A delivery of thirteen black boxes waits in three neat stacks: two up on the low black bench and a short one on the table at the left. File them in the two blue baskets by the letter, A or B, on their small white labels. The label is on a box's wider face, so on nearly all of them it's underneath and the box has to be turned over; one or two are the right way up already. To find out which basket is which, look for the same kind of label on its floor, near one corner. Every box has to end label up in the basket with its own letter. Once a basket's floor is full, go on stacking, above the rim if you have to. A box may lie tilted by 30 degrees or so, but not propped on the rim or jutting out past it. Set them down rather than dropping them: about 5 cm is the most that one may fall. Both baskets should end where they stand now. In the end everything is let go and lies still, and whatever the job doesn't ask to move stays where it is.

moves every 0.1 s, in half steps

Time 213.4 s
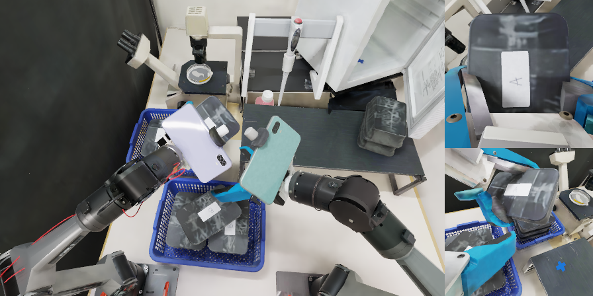C558 R502644323433554552551483584108 L487643352541553574564541435119

hold
hold
hold
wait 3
R520502511500508500500 L492506509496496499490
R543504522499516499500 L483514517493490499490
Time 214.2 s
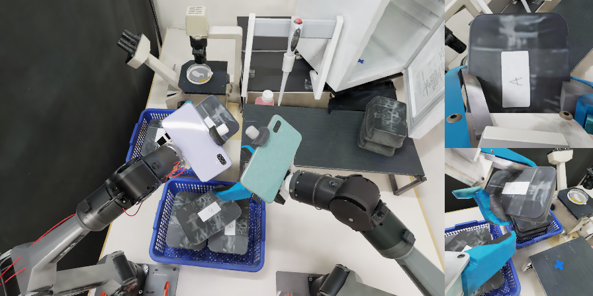C558 R503645325435554553553483583108 L486643353540553574565541436119

R582508542494532497500 L465532536483480495490
R618512557491544497500 L451548547474472492490
R641516562491554497500 L438562557467466488490
R648516564493556499500 L434568561464464485490
R648516561492558500500 L430570563464462482490
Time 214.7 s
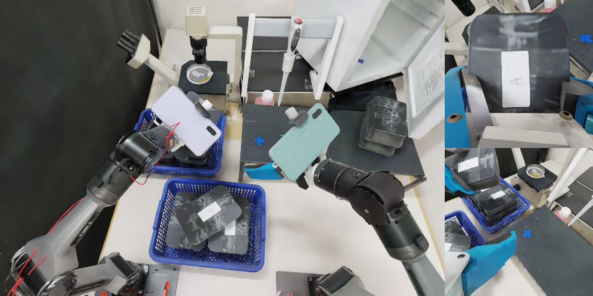C558 R528647338457558569577484562108 L474653365526565571580526446119

R651518561493558499500 L430570563466462481490
R649518557494558500500 L428570562467464479490
R652518556494558500500 L428572562469464478490
R653520555493558501500 L428570562471466475490
R653520558494556503500 L430568563473466471490
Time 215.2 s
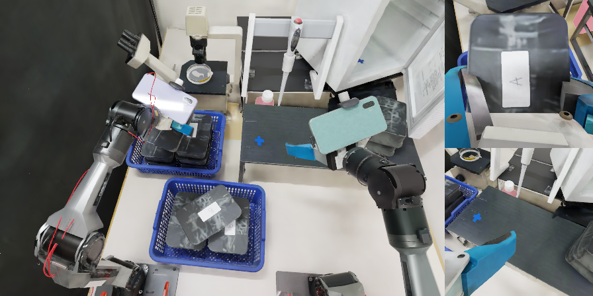C558 R560650350489562578596486525108 L456668380516577562594506468119

R655516559499554504500 L429568564474468466490
R655506559503554506500 L430568563477468463490
R653502561507552507500 L447566546481476470490
R653500561509552508500 L464562531483484478490
R658500559511550508500 L486540517490492485490
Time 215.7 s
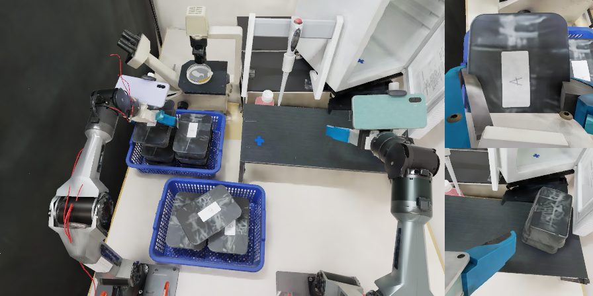C558 R593655361516563576599489488108 L441683390518583553598487487119

R660500556514548508500 L501522507496496490490
R660500554517544508500 L508506500499498493490
R658500554518542510500 L510500498500498494490
R625496544518532510500 L510500498500498494490
R592492537517524508500 L510500498500498494490
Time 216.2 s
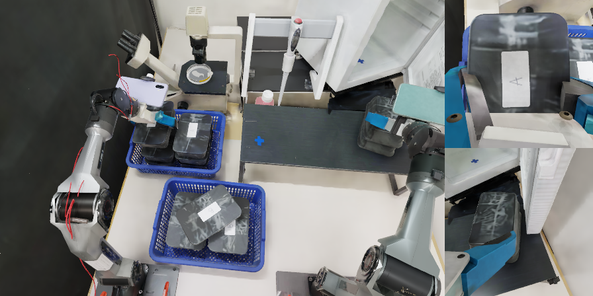C558 R623658369535561572592494460108 L441685391519583552598486487119

R548488525514514506500 L510500498500498494490
R520484517511508503500 L510500498500498494490
R503484511510504501500 L510500498500498494490
R499484510507502501500 L507500499
R500486508507500501500 L504498499
